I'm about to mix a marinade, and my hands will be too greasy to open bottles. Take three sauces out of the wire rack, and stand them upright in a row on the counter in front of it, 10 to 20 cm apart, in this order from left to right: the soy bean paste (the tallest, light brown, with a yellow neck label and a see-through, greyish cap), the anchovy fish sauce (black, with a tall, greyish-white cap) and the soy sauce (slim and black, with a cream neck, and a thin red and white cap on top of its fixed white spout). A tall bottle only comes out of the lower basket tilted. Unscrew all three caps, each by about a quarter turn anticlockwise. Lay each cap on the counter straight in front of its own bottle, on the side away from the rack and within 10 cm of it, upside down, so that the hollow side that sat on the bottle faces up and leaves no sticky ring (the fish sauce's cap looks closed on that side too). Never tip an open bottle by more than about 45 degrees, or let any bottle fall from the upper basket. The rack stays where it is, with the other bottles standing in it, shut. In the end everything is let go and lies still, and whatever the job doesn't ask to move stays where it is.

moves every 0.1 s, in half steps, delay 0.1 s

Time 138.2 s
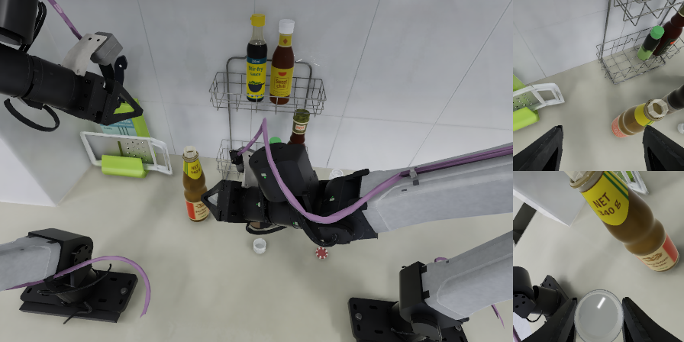C543 R482592328422543545562563546029 L446560354543565562586492449056

R451622511539472421490 L438512496478478528500
R453626513537468421490 L461506491487488519500
R455628511535468422490 L475498490495492512500
R474628506526474436490 L485494491501496508500
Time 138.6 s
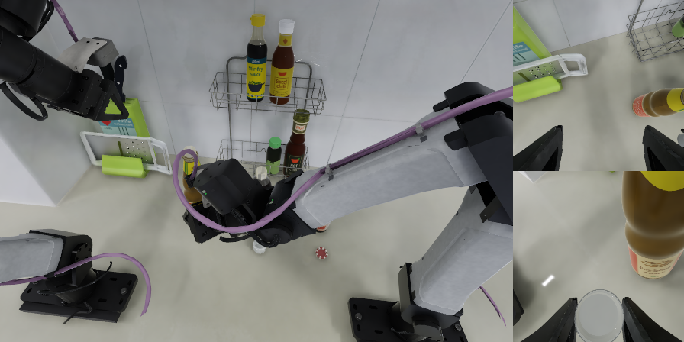C543 R471608330434560545571529565029 L437563355526579556592498461056

R492628503519482451490 L490490495502498506500
R512614499510490465490 L492488495
R514594499507494480490 L492488495
R508564499505498490490 L494490496
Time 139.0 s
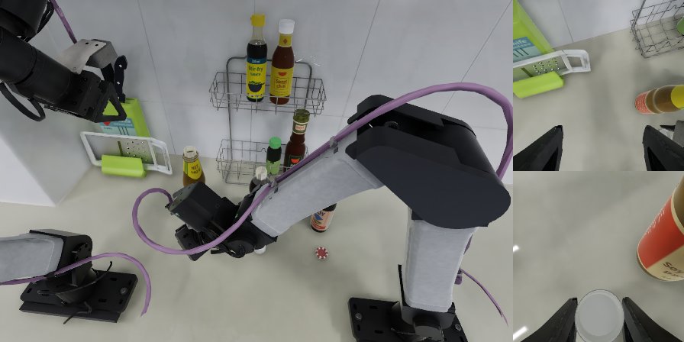C543 R467627331446571545566503575029 L436564354523580555593499462056

R510550499504500494490 L496494498
R514544497501500492490
R520542495499500490490
R522540493497500490490
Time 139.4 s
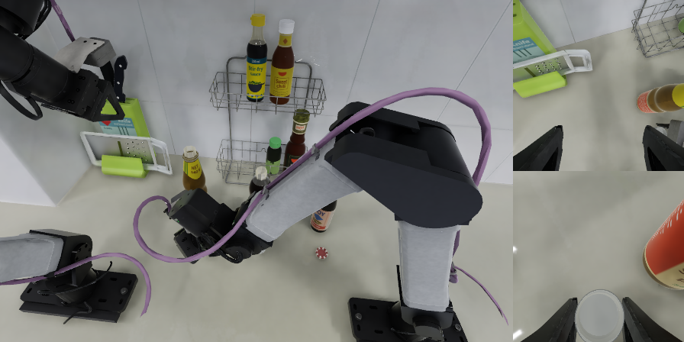C543 R465629332445569546565502576029 L436563354523580556592500462056

R524542492497502488490
R526542492497502488490
R526544492497502488490
R524538492497502488490
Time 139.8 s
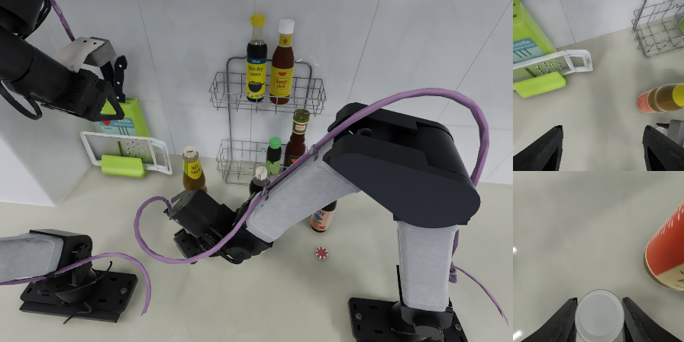C543 R465631332445570546565502576029 L436563354523580556592501462056

R516524495497502492490
R506508498
R504502500
R504502500
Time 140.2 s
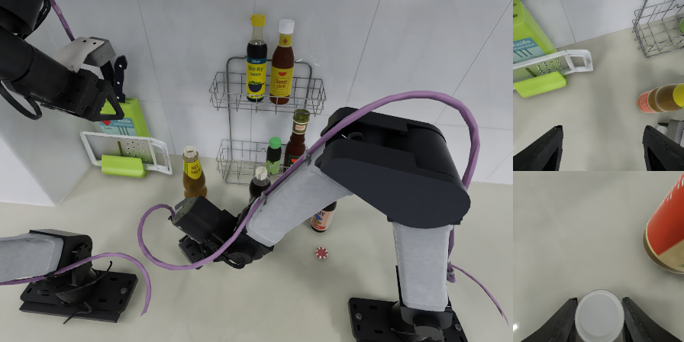C543 R467634331448572546565500576029 L436563354522580556592501462056

R504502498
hold
hold
hold
hold
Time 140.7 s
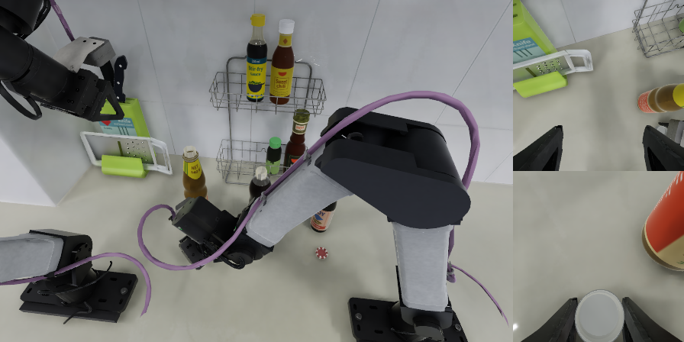C543 R468634331448572546566500575029 L436563354522580556592501462056

R500500500500498500526
R500500500500498500526
R500500500500498500520
hold
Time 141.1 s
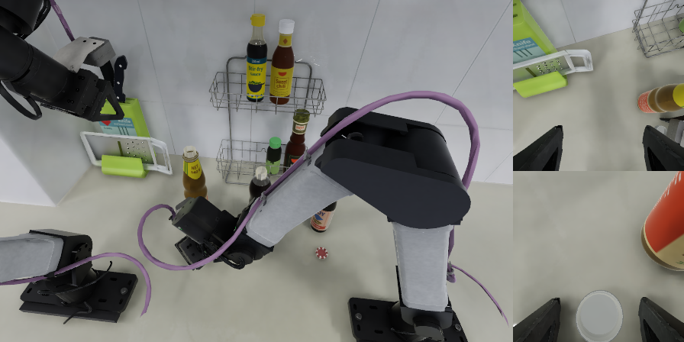C543 R468634331448572546566500575053 L436563354522580556592501462056

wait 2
R502488496
R506474494
R525452488498500498500
R541428481496502496500
R576410475492506495500
